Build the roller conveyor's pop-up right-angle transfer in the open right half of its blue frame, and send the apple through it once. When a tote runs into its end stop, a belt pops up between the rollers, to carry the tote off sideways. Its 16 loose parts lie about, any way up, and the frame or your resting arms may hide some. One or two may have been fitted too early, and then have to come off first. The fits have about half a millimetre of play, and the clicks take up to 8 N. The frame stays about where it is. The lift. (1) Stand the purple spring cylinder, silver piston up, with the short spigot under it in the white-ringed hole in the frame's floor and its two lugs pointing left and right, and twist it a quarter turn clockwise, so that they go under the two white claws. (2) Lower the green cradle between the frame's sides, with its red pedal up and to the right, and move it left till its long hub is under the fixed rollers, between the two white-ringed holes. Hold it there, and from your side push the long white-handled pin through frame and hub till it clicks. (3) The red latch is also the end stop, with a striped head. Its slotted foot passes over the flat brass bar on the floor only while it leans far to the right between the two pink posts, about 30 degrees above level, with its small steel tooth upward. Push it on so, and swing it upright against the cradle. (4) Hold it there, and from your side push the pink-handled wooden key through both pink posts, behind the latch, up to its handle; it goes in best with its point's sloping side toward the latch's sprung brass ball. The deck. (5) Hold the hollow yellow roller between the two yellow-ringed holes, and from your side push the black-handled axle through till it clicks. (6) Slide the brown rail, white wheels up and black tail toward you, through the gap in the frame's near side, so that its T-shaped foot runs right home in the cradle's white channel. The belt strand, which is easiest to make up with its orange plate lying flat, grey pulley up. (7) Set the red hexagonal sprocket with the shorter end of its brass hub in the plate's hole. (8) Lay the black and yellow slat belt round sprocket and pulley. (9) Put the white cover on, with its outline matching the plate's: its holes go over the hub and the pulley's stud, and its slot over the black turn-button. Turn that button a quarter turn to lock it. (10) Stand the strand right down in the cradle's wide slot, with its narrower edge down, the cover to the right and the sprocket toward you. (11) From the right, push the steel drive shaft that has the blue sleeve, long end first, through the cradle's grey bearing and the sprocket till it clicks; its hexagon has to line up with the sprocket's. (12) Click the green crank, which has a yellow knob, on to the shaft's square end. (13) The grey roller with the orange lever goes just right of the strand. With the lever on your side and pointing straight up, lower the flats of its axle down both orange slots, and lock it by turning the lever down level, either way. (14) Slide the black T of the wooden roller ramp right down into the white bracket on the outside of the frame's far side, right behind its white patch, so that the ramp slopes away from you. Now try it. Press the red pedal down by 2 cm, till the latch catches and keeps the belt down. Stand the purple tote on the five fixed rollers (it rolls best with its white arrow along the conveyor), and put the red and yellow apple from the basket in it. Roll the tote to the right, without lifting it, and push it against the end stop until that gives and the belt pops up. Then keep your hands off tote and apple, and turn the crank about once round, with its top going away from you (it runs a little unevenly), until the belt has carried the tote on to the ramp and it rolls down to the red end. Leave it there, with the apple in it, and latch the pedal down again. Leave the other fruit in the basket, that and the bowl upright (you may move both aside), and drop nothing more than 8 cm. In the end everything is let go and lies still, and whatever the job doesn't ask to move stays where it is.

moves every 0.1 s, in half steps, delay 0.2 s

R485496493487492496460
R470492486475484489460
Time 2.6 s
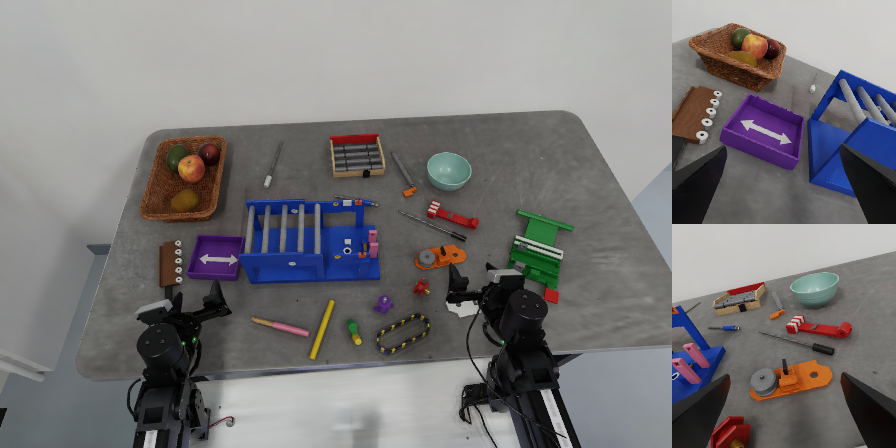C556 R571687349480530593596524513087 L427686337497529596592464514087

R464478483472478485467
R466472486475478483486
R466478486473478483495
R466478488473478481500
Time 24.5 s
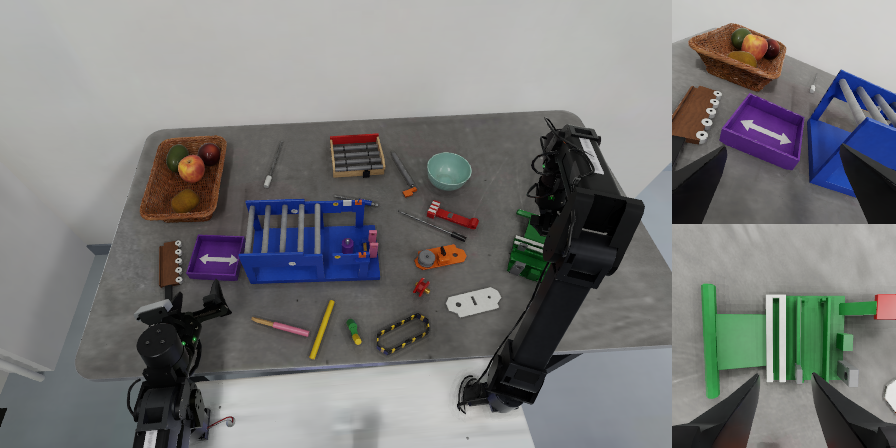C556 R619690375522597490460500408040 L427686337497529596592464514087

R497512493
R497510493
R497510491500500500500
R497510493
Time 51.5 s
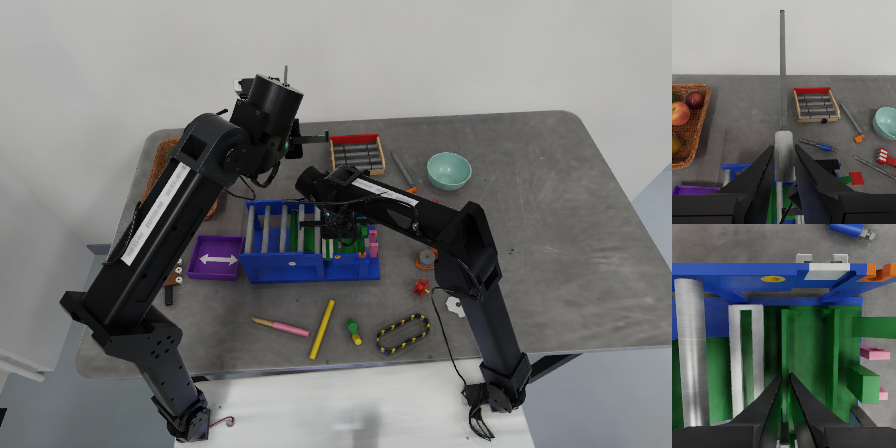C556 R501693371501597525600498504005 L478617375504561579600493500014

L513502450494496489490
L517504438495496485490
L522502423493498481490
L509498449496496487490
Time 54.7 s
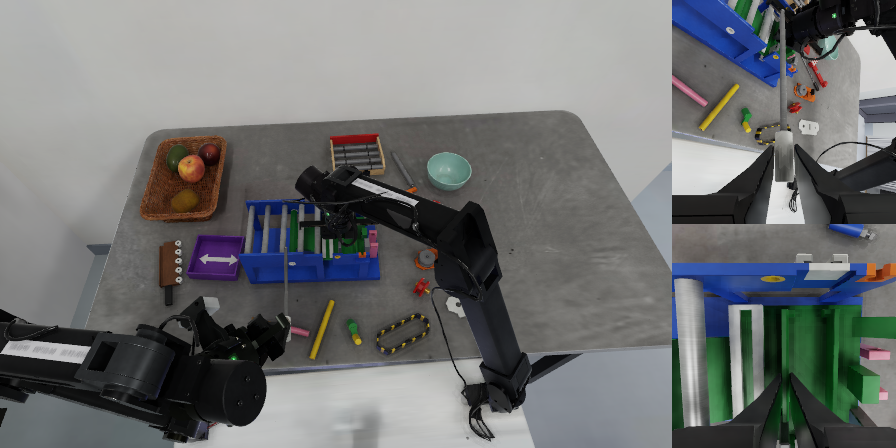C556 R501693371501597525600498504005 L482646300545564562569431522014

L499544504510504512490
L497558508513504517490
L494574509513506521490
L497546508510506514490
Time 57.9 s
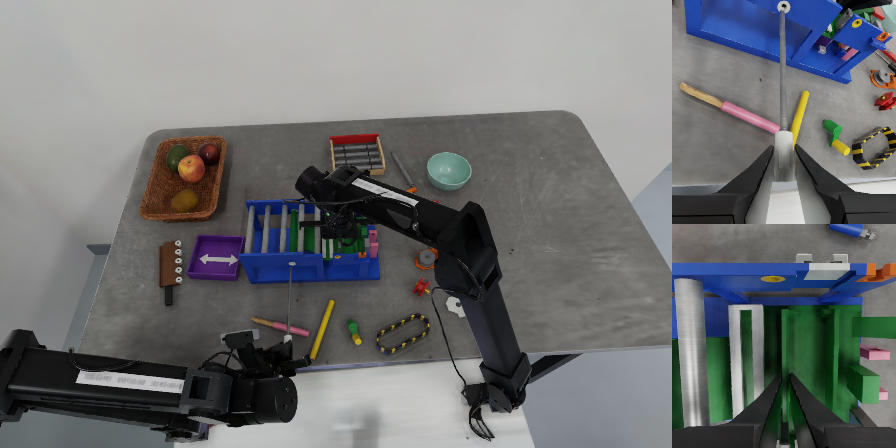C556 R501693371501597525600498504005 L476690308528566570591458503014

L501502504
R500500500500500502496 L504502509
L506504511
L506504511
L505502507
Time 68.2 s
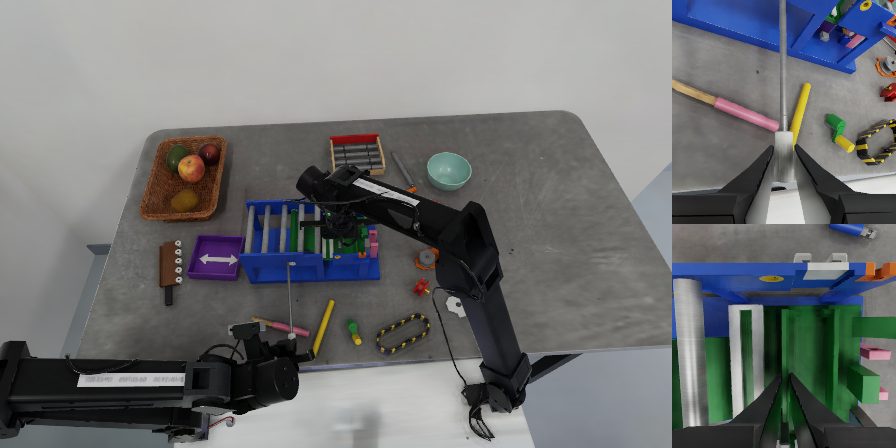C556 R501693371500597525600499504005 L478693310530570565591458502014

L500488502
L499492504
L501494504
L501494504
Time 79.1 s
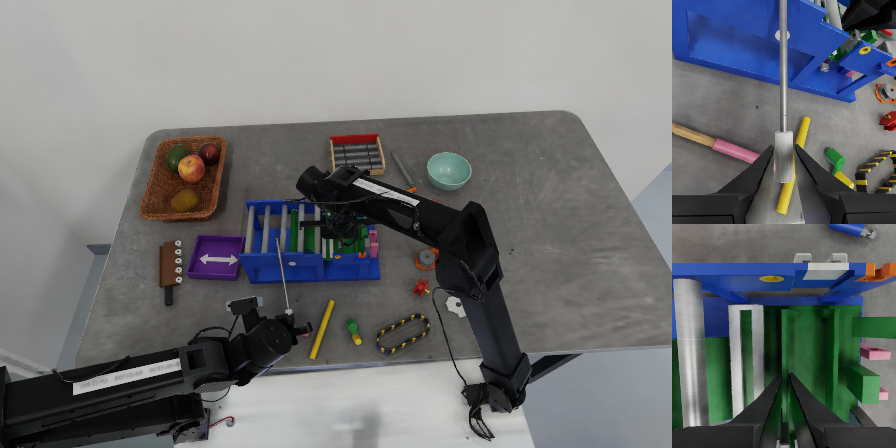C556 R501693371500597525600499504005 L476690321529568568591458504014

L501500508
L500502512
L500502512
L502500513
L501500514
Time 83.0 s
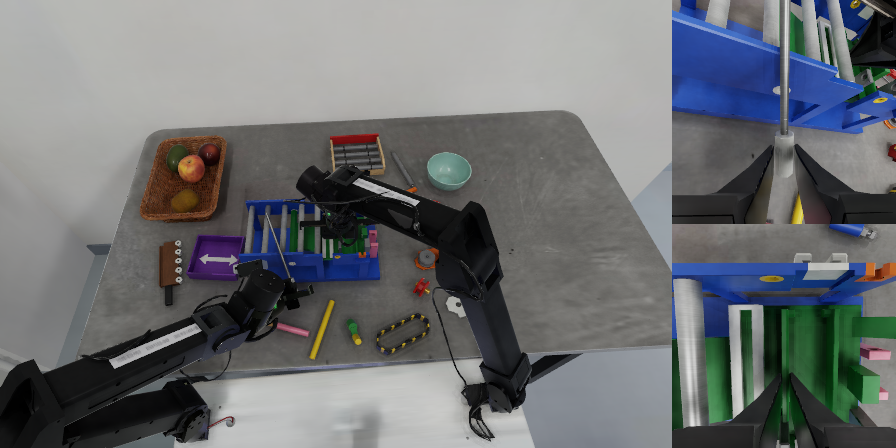C556 R501693371500597525600499504005 L476691340530568567591458503014

L496494522
L496494522
L496494522
L495494526
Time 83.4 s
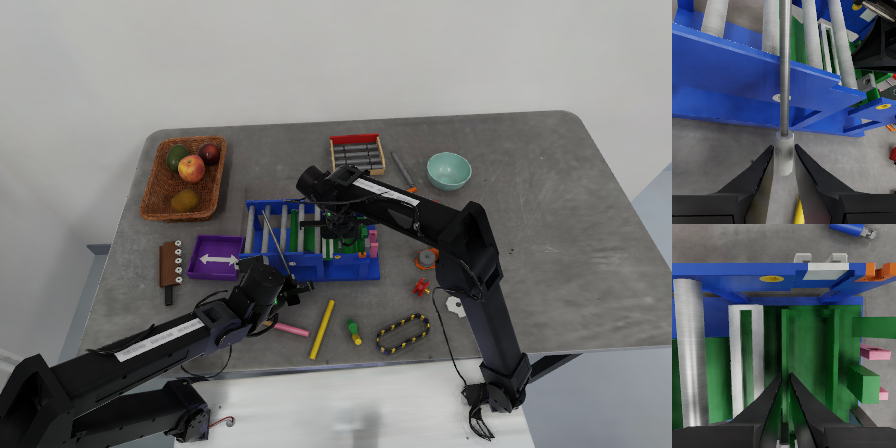C556 R501693371500597525600499504005 L477692342530569566591458503014

L495492526506496501490
L494490519506496501490
L493488515506496499490
L496490513506496499490
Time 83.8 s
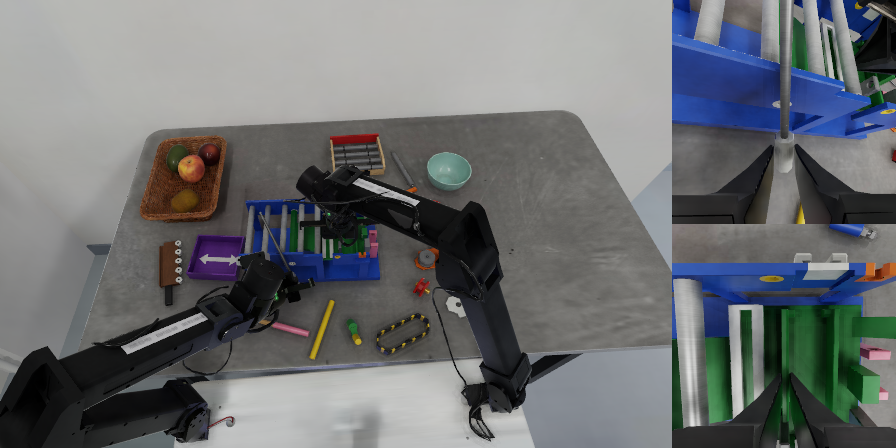C556 R501693371500597525600499504005 L477692343530570565591458502014

L496490513506494499490
L496490511504496499490
L496490511504496499490
L496494509
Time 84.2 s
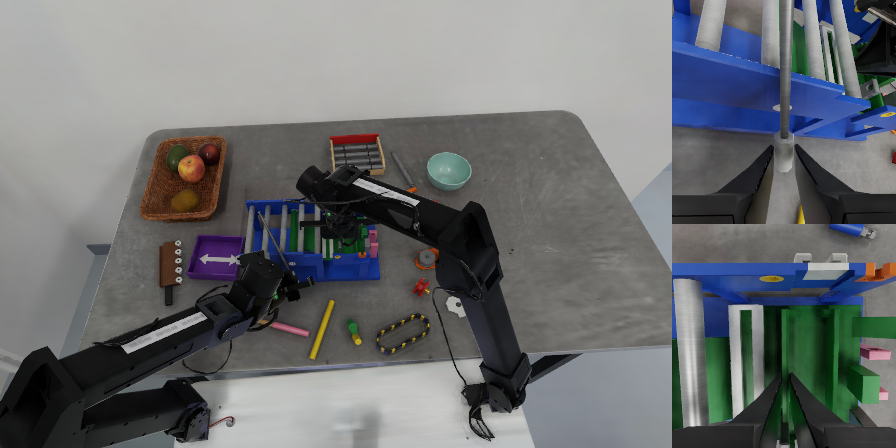C556 R501693371500597525600499504005 L477692344530569566591458502014

L497496504
L497498504
hold
hold
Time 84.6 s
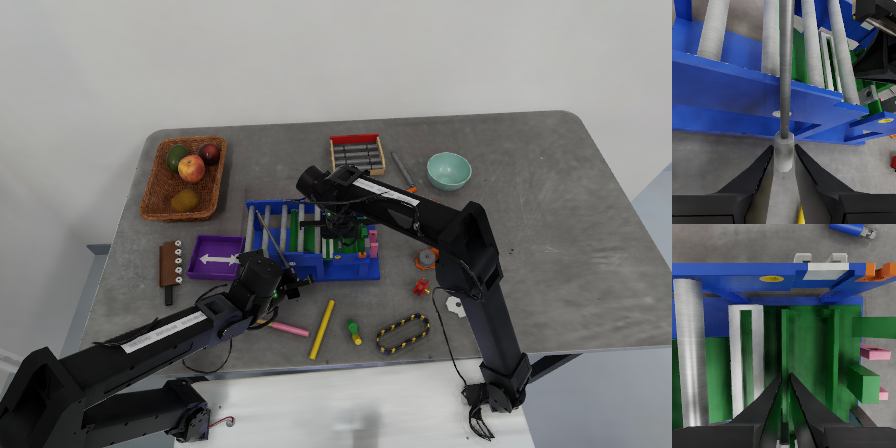C556 R501693371500597525600499504005 L476691345530568567590457503014

hold
L499500504
L499500508
L498498510
L498498512
L498498512
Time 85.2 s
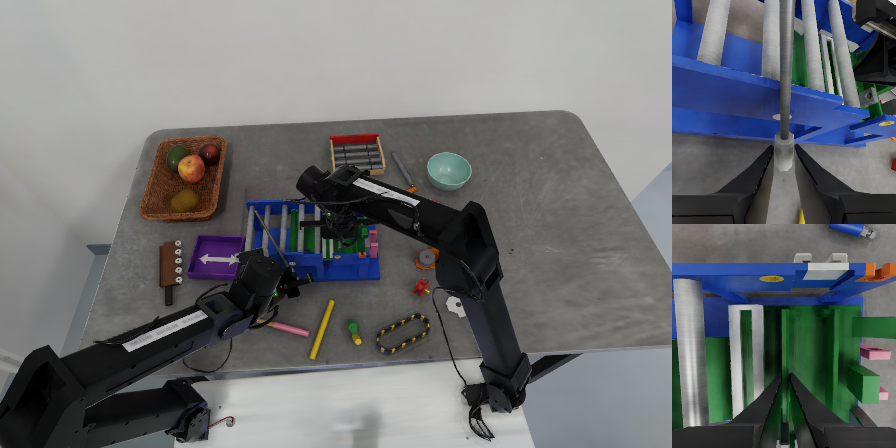C556 R501693371500597525600499504005 L476691346530568567591458503014

L500498512
L500498512
L499496514
L499496514
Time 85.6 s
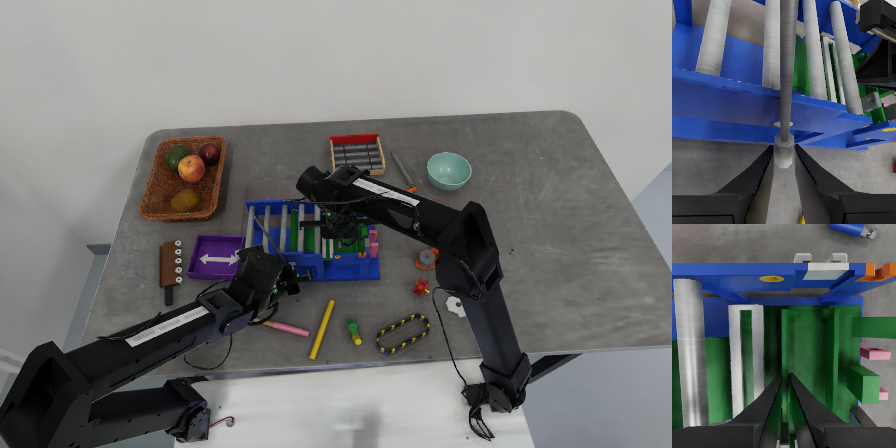C556 R501693371500597525600499504005 L476692348530568567591458503014

L499496516
L498494512
L499494508
L499494506
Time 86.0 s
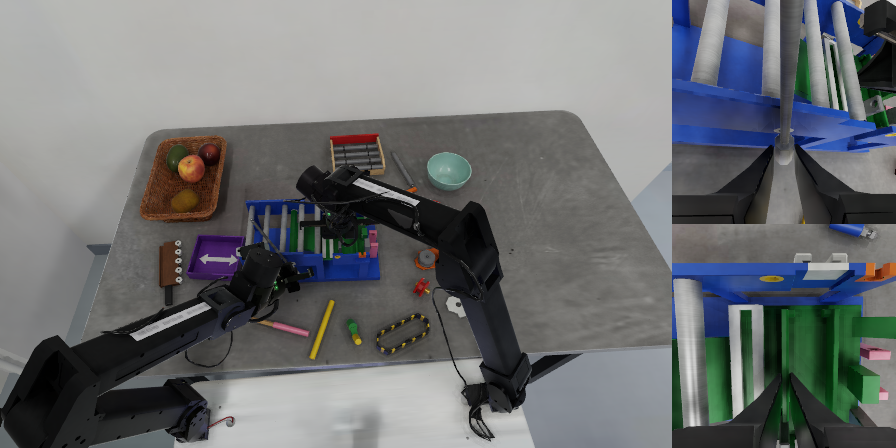C556 R501693371500597525600499504005 L476692349530569566591458503014

L499492506
L499492506
L499494506
L499494506
L499494506
L501494482
L504494458
L506494434
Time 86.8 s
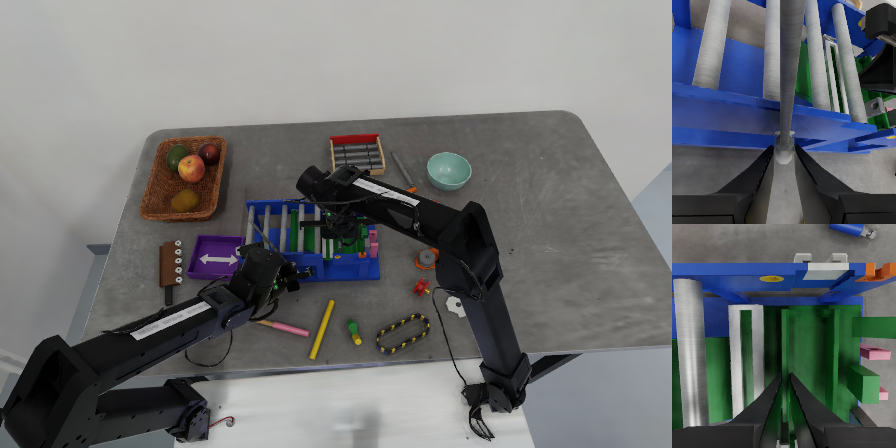C556 R501693371500597525600499504005 L476692349529568567591458503014

L505498418492504501490
L483476424490508510490
L465458433490510521490
L456458460488516532490
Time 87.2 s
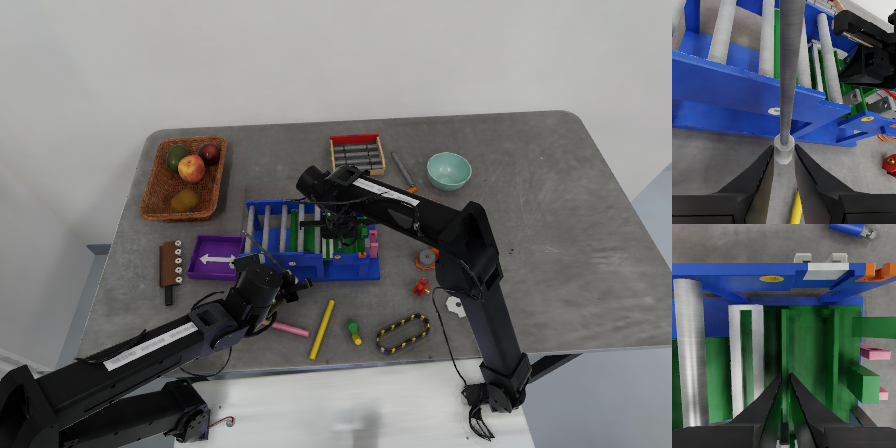C556 R501693371500597525600499504005 L475686341528565571591458503014

L457474480487520540490
L459486491484524542490
L465486494483528540490
L466486496479530539490
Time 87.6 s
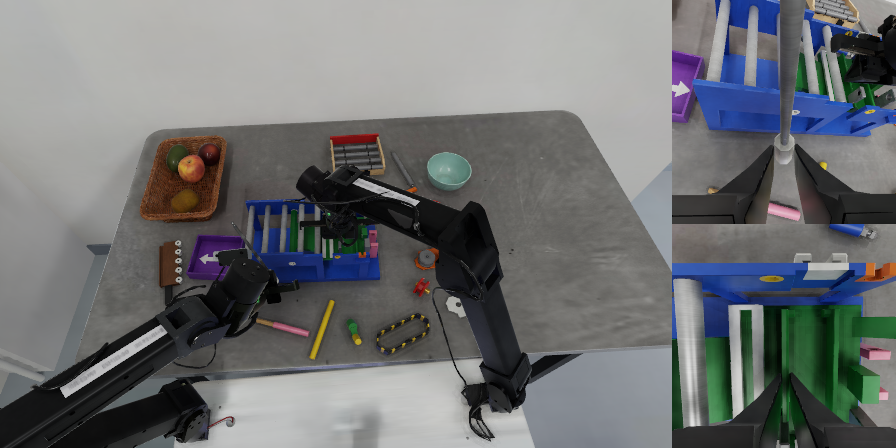C556 R501693371500597525600499504005 L466676338518571568597475500014

L466488498477530537490
L464492496476532534490
L465492494476532532490
L467498492474534530490
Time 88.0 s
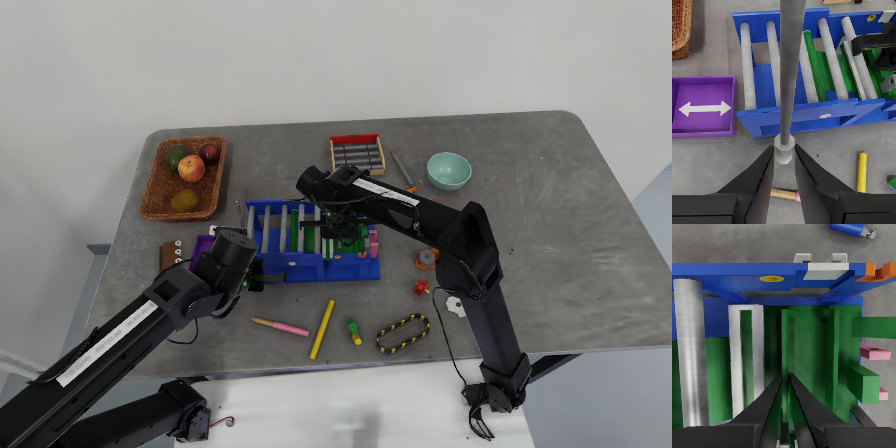C556 R501693371500597525600499504005 L457671341507579561599499489014

L467502490473536528490
L466510488469536525490
L466516486469536523490
L466526484468538519490
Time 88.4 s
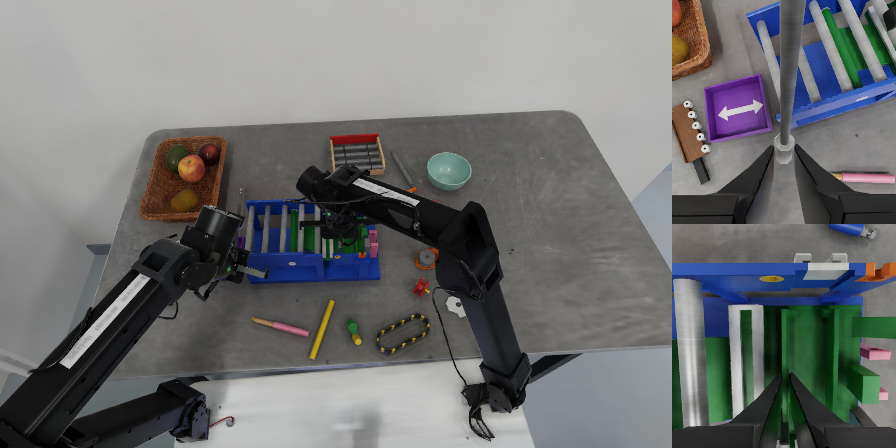C556 R501693371500597525600499504005 L448668343498586552595518474013

L469530482467540516490
L471540479467540512490
L472548475468540508490
L473558469467540504490
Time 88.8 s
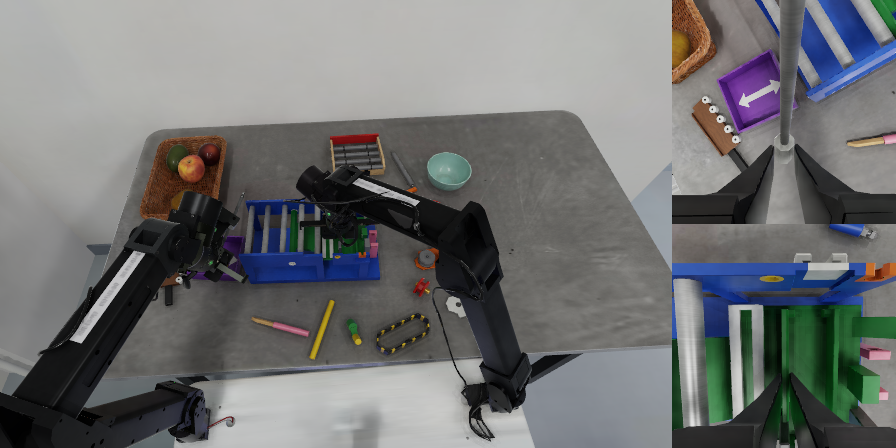C556 R501693371500597525600499504005 L437672343491592538584528454014

L474566465465542502490
L479570460466542498490
L481568458469540494490
L498548467477530492490
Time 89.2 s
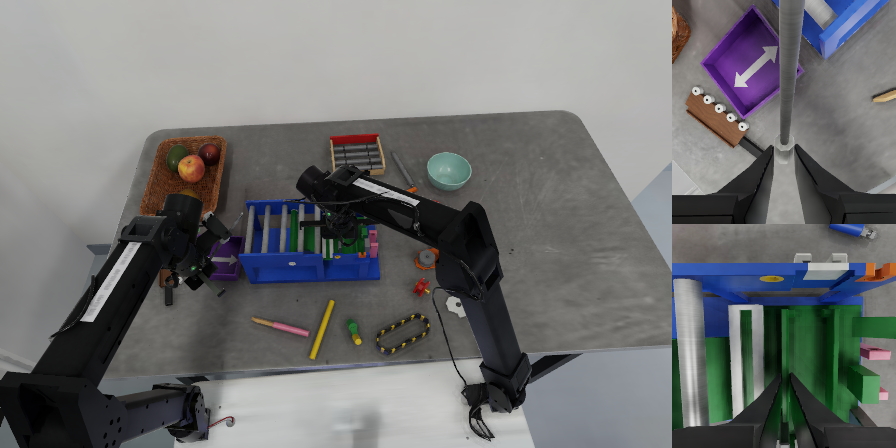C556 R501693371500597525600499504005 L427681340488596524570526434014

L504546468480528488490
L504548464480528486490
L503550460478526486490
L514532470484520485490
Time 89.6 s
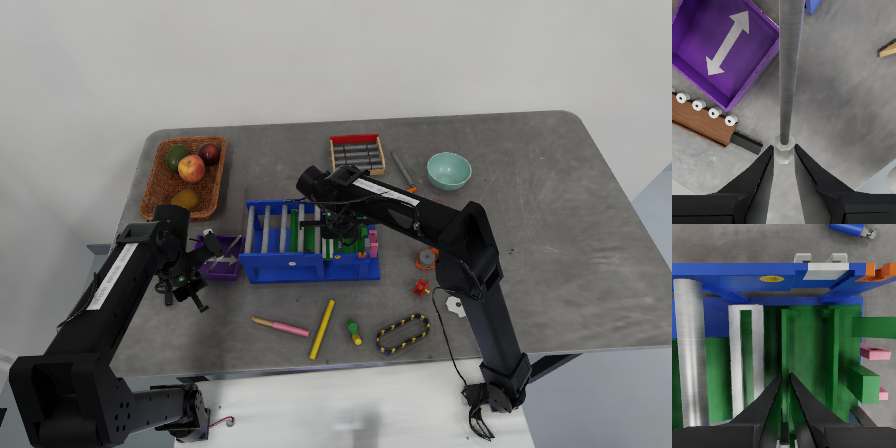C556 R501693371500597525600499504005 L421690336489598514558518421014

L517526473487516483490
L519526471487516483490
L520528469487516483490
L521524471489514484490
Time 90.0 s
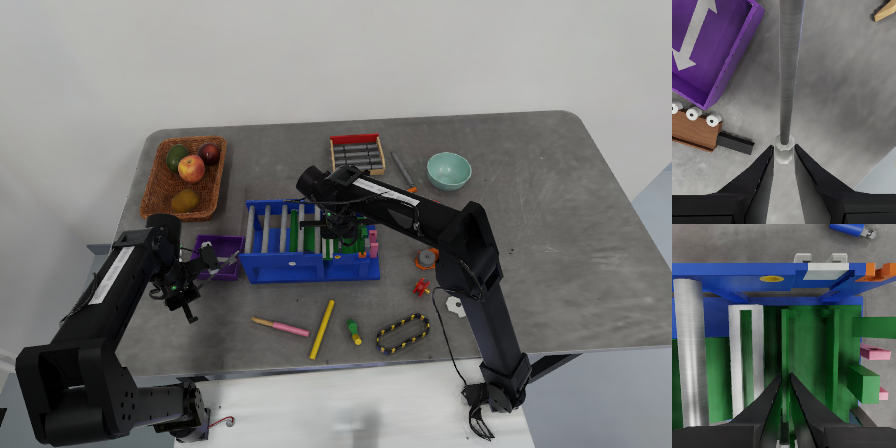C556 R501693371500597525600499504005 L418695332490599508550512414014

L523522476489510484490
L523520476489510484490
L523518476491510482490
L523518474491510482490
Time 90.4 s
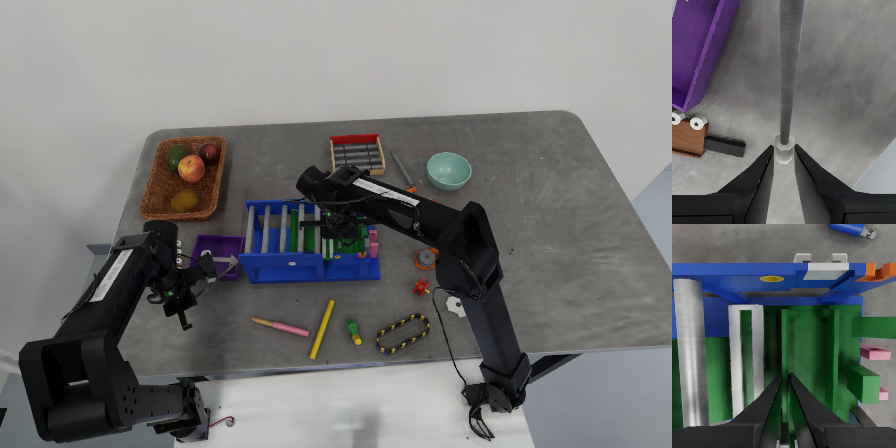C556 R501693371500597525600499504005 L417698330491600504545508411014

L527516476491508484490
L528512481493506484490
L529508483493504484490
L529506483493502484490
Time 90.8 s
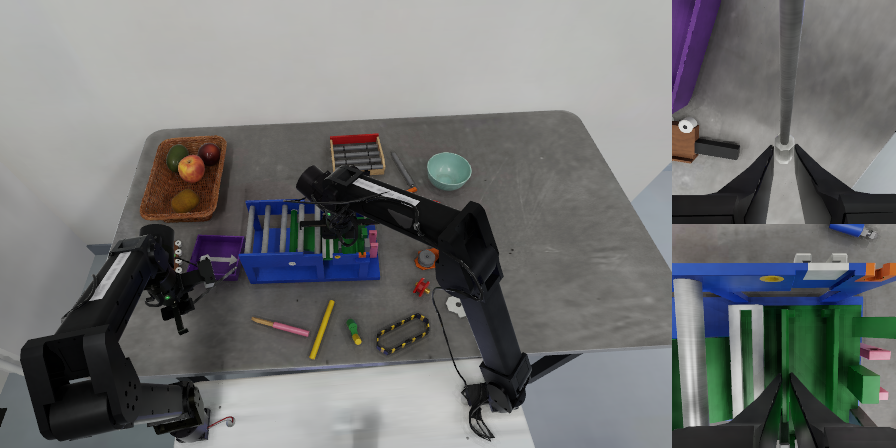C556 R501693371500597525600499504005 L416700328492600503542505409014

L529506483493502484490
L529504483495502485490
L525504486494502489490
L516502491497502493490
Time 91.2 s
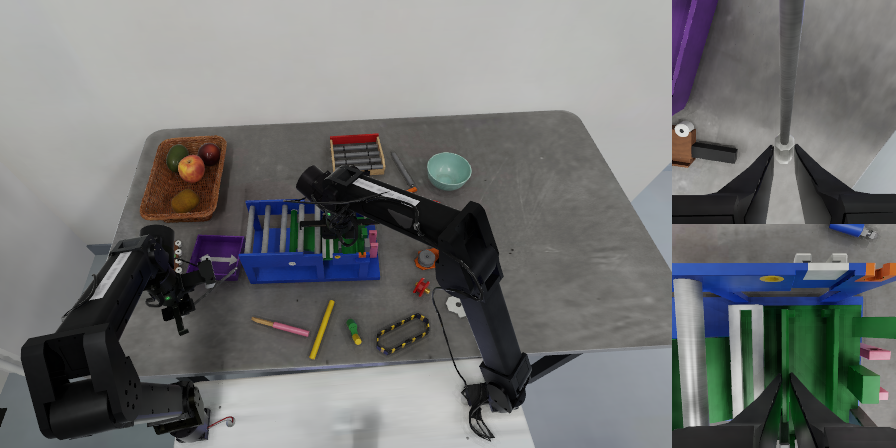C556 R501693371500597525600499504005 L417701328495600502541504409014

L507502495
hold
hold
hold
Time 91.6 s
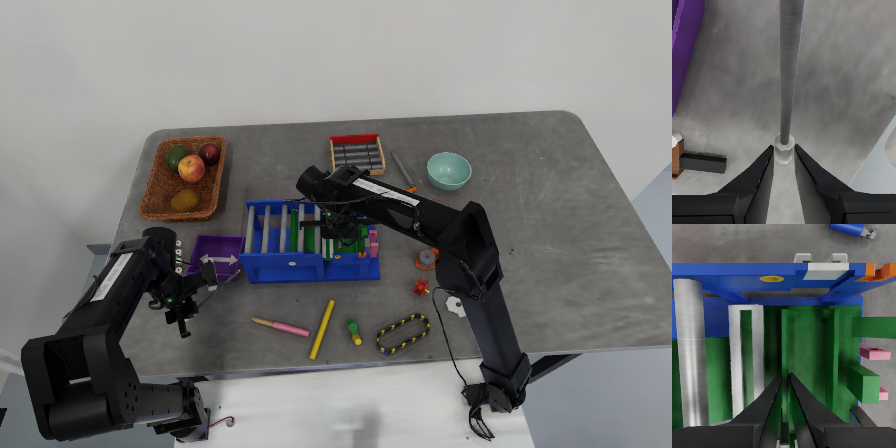C556 R501693371500597525600499504005 L419701326499600500540501408014

hold
L500506500
L500512500
L500516502498500500490
L499512504
L499512506
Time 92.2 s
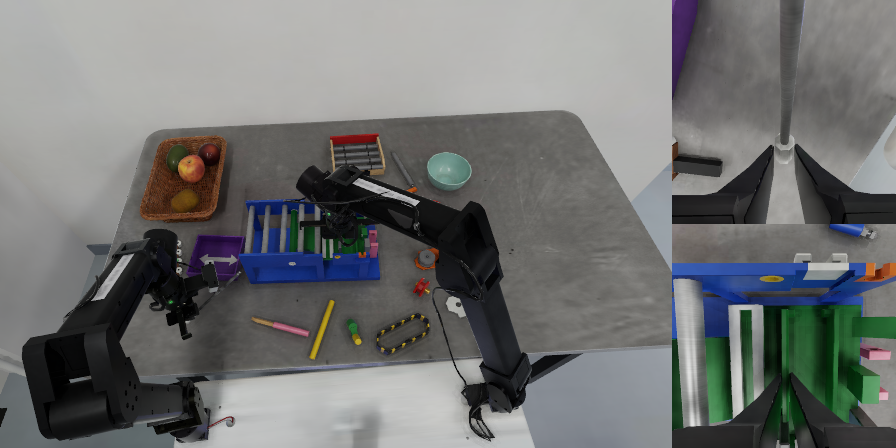C556 R501693371500597525600499504005 L419703326499600499540499408014

L499512504
L499516504
L499512504
L499512504
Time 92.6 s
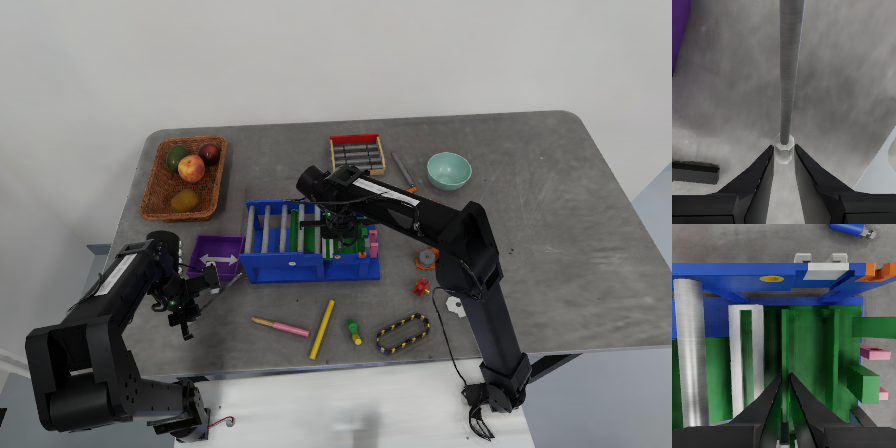C556 R501693371500597525600499504005 L419705326499600498540499408014

L499514504
L499516504500502500490
L499512504
L499510504
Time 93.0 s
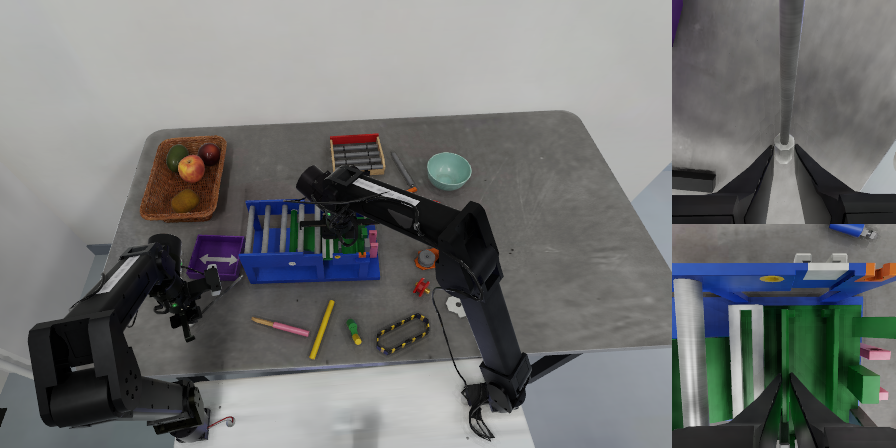C556 R501693371500597525600499504005 L419708326499600498540498408014

L499510504
L499510504
L499512504
L499512504
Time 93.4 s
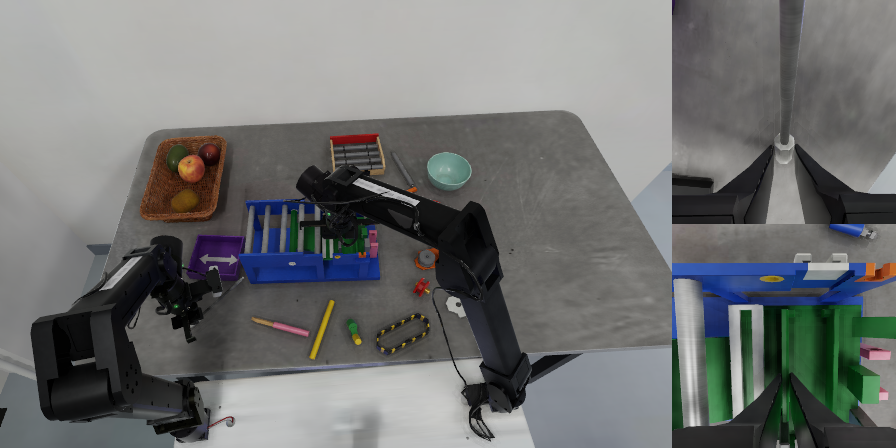C556 R501693371500597525600499504005 L419710326499600498540498408014

L499514504
L499518504
L500500500500500500490
L500500500
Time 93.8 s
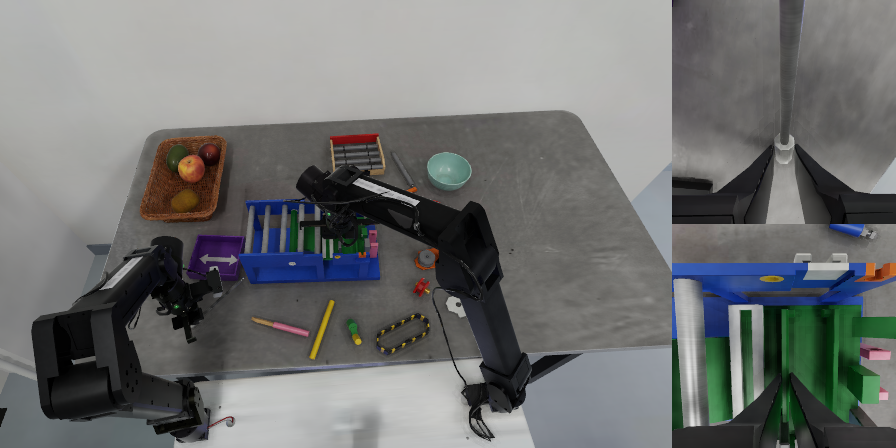C556 R501693371500597525600499504005 L419710326500600498540498408014

hold
hold
L504504501
L508508501
L509510504
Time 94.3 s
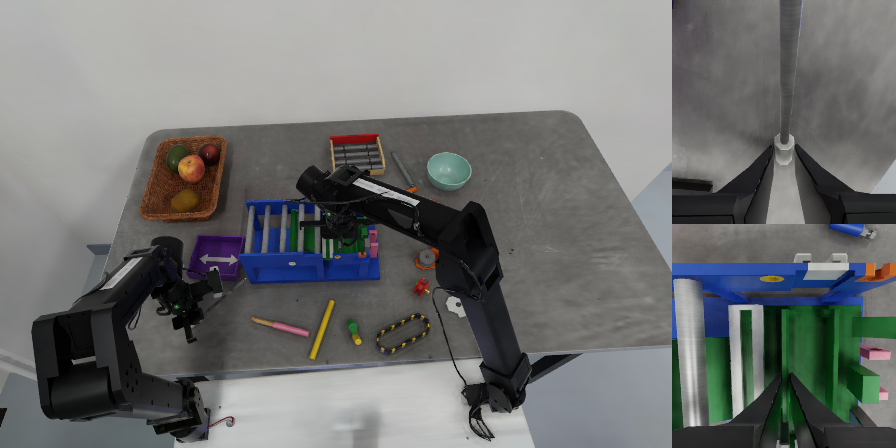C556 R501693371500597525600499504005 L420710326500600498539498408014

L513512504
L515514507
L517516507
L517516507501500494490
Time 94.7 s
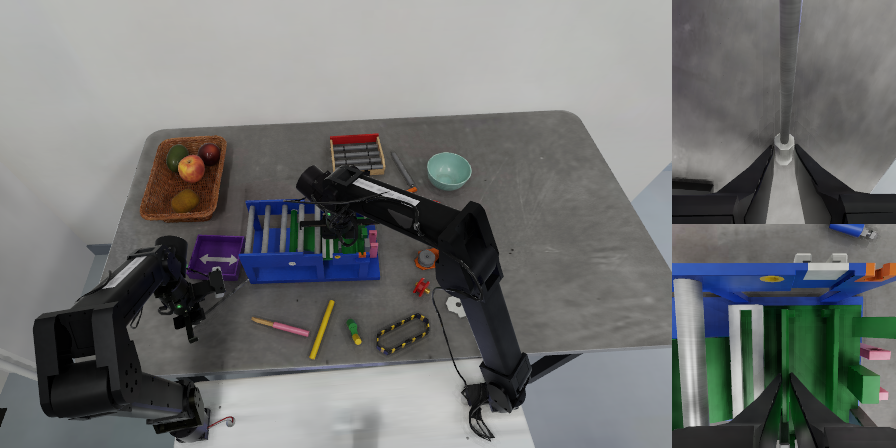C556 R501693371500597525600499504005 L420710326497600497539498408014

L517516507501500494490
L515514507503498494490
L515512507503498494490
L513510506503500494490
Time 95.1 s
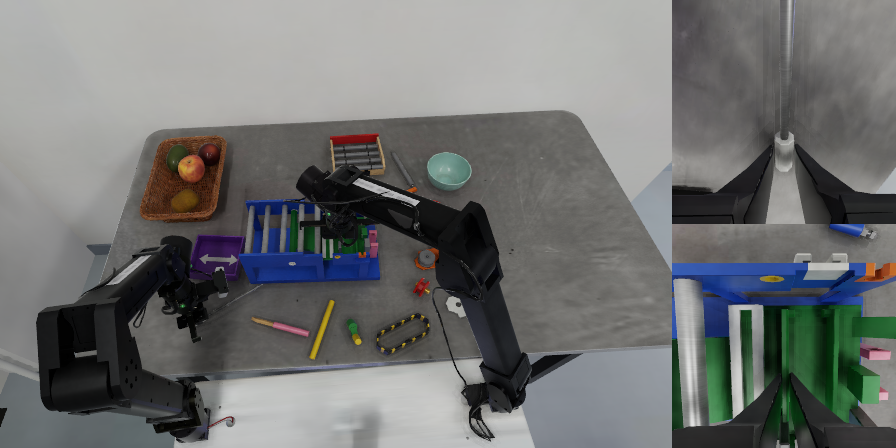C556 R501693371500597525600499504005 L421712327497600496539498408014

L511508504501500494490
L509508504501500494490
L509506504501500494490
L509506504501500494490
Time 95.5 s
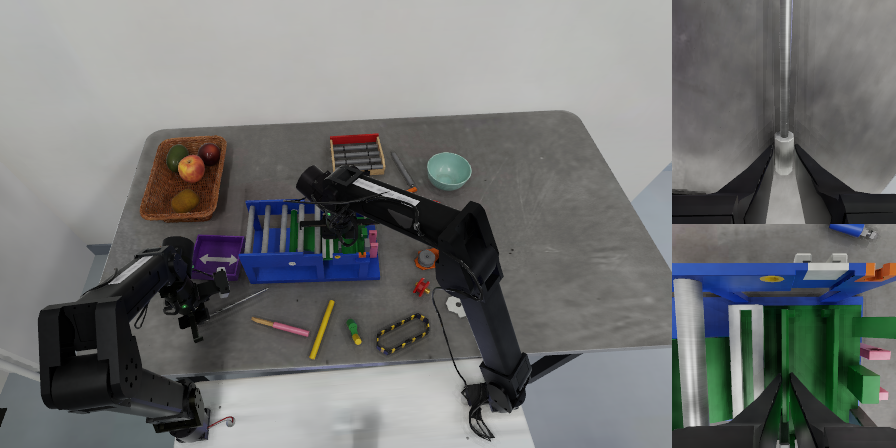C556 R501693371500597525600499504005 L421712327497600497539498408014

L509506504501500494490
L509506504501500494490
L509506504501500494490
L509504504
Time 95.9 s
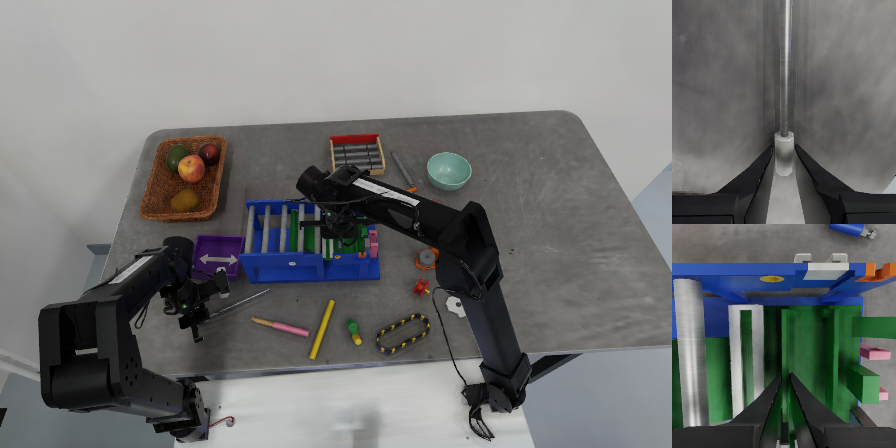C556 R501693371500597525600499504005 L421713327497600497539498408014

L509504504
L509504504
L504504501500500498490
L500502498500500500490
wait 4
L500502498498500500528
L500502498498500500528
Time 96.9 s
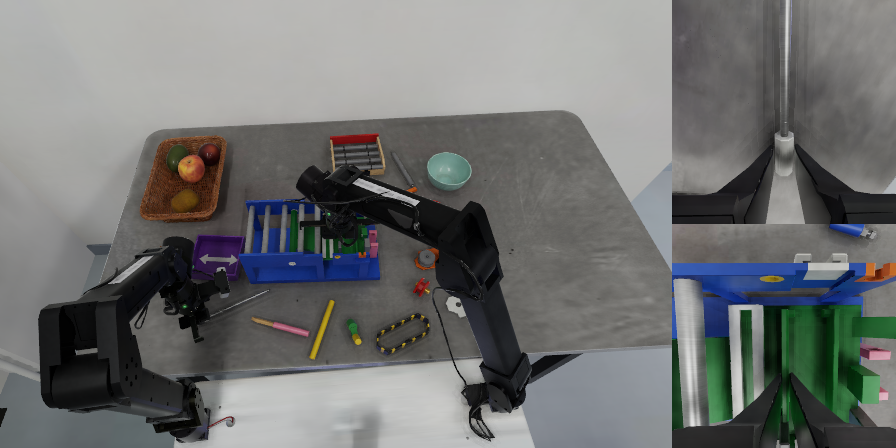C556 R501693371500597525600499504005 L421713327497600497539498408014

L500500500500500500521
hold
hold
hold
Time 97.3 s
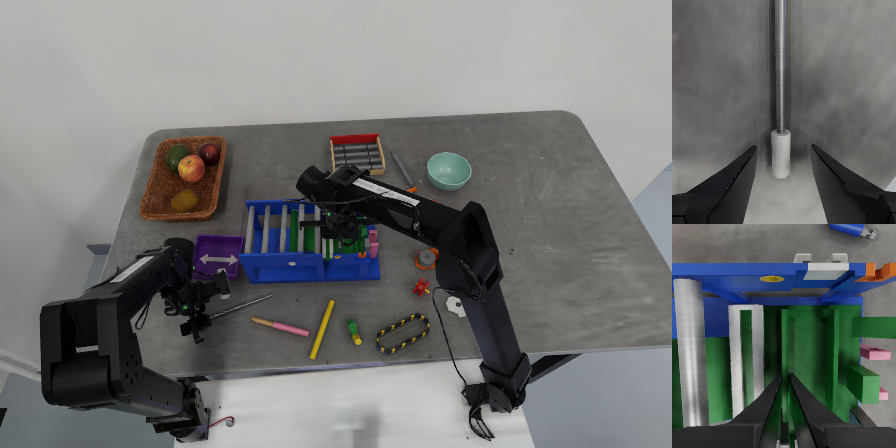C556 R501693371500597525600499504005 L422713326498600496539497408040

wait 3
L500474502
L500450500
L499444496499500496500
L497452485496500491500
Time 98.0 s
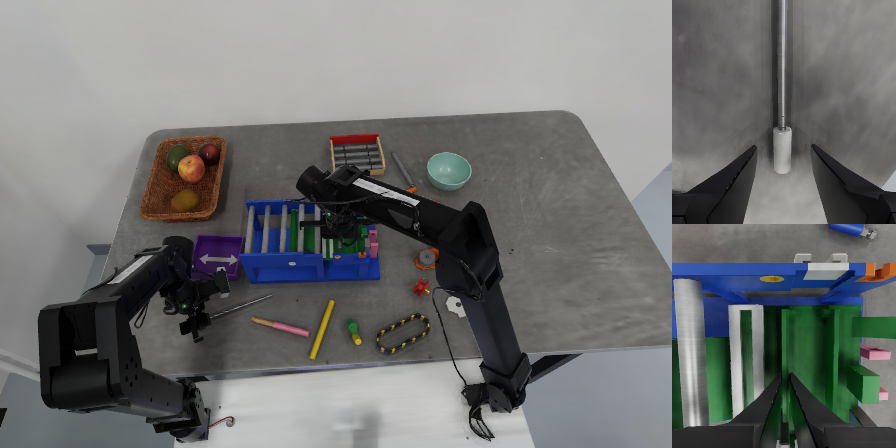C556 R501693371500597525600499504005 L422710327497600497539498408040

L494470479492504476500
L492482474490506464500
L494486477494508456500
L498484479500508455500
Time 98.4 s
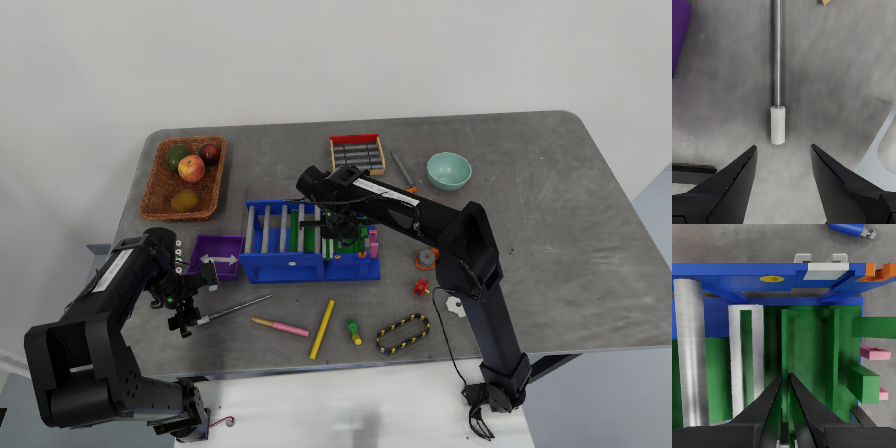C556 R501693371500597525600499504005 L420703325507600495540492409040

L499486486508506455500
L498488489512504455500
L494494497518502458500
L492498501523500462500
